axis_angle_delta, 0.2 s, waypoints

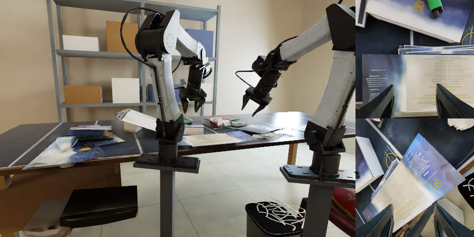R 297 -59 152, 39 36 -85, -28 -83 -48, 49. L 259 192 150, 36 16 -92, 49 -87 4, 50. Camera -602 85 275, 97 18 -19, 19 -98 1

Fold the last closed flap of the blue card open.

right rotation: -0.49 0.24 -0.84 0.1; gripper: 5.0
left position: 0.3 0.1 0.2; rotation: 0.02 -0.99 -0.12 0.6; gripper: 5.0
